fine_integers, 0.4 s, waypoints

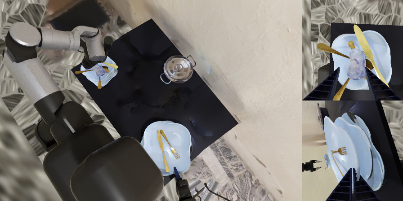R 197 -171 81, 41 75 -51, -24 -46 -86, 5. L 198 535 143, -16 33 -93, 99 9 -14, 57. Camera 164 -13 1098, 15 19 -97, 78 -62 0
19696,-17116,8103,-20612,5137,-3030,503,19773,53525,14349,-19039,-20283,-1856,5746

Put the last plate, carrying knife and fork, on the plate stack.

19285,-17119,7949,-20599,5160,-3013,0,19743,53550,14356,-19049,-20284,-1857,5642
